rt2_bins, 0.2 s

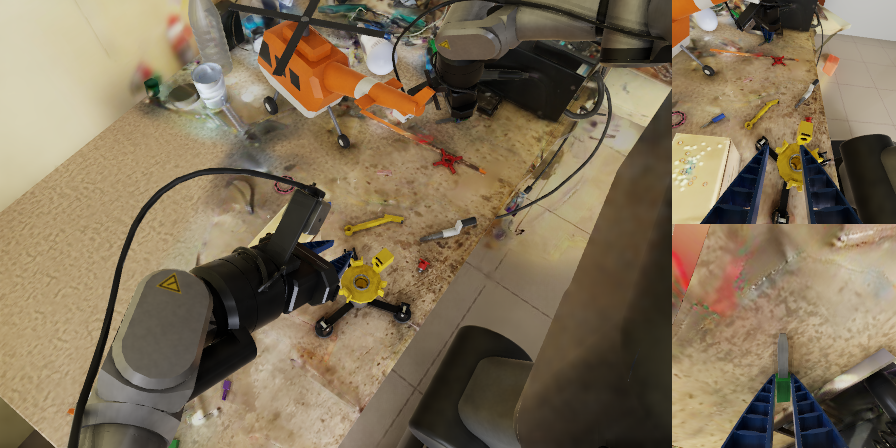R 309 -505 14, -10 -23 -97, 72 -69 9, 14. L 297 8 193, -15 -81 -56, -98 6 18, 30. Camera 156 215 733, 27 -40 -88, -82 -57 0

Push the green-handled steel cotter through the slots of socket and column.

0 128 128 128 128 128 128 255 126 135 116 151 144 164 182
